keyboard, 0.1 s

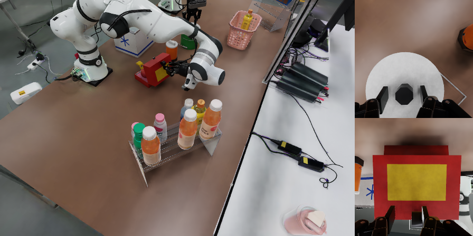R -16 716 889, -71 32 62, -66 1 -76, 45. L 138 718 1347, 7 99 -13, -90 0 -43, 54. Camera 877, 4 81 59, 100 -5 0

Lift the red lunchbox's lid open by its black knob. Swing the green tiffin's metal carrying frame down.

R> a1 r2 w1 k3 l3 L> x1
